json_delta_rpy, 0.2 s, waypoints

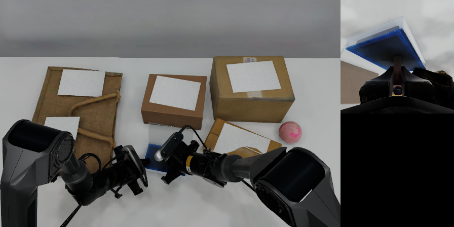R 337 38 45, 42 56 -71, -80 60 0, 10. L 329 104 29, 56 -59 -57, 82 45 34, 0. Camera 1 7 868, 51 3 -86, 2 -100 -2

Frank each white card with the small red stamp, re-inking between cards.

{"right": {"position": {"x": -1.0, "y": 3.8, "z": 0.0}, "rotation": {"roll": 0.6, "pitch": -0.1, "yaw": 0.4}, "grip": 0.00}, "left": {"position": {"x": -4.8, "y": 4.7, "z": -11.3}, "rotation": {"roll": 2.0, "pitch": 2.0, "yaw": 0.1}}}
